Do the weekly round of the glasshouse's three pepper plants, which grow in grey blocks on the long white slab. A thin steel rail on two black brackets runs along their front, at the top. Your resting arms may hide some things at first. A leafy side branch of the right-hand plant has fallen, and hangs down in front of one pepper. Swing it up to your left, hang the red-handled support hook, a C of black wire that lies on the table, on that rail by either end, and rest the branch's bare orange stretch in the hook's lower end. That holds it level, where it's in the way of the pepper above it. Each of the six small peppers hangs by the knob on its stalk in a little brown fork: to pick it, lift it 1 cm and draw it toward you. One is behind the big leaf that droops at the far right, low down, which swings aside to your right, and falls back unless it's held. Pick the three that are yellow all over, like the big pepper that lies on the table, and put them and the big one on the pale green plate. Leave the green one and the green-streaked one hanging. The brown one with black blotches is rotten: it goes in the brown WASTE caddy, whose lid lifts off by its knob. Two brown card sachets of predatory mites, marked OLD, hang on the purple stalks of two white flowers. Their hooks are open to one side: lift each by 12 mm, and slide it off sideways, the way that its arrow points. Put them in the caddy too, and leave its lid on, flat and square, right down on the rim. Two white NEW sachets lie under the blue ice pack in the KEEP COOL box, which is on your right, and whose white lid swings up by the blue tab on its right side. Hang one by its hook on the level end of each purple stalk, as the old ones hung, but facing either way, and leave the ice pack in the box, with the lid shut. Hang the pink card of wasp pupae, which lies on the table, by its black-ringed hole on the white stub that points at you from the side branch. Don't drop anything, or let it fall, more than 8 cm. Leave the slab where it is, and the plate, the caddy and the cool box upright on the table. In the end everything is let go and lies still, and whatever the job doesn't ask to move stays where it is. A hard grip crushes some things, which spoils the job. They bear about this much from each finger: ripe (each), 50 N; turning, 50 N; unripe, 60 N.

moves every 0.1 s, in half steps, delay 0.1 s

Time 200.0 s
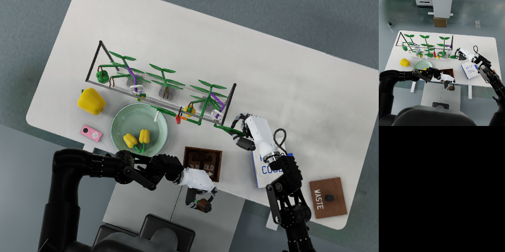C582 R533836293410538520522501597004e581808192 L513859234511560420586535538034e420800264

L493506547546520497490e501480508
L495500548543520496490e500482506
L497496547541518497490e500482506
L497494547539516497490e500482506
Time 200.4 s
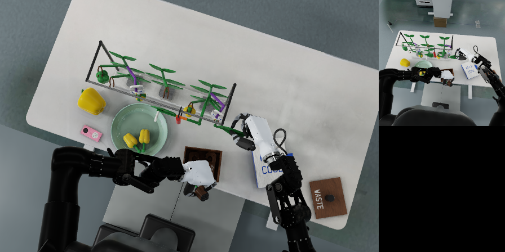C582 R533836293410538520522501597004e581808192 L512861244502583444592520534034e420797265

L501492546537516496490e499484504
L502488544535516497490e499484504
L503486539533514497490e499486504
L504484537530512496490e499486504
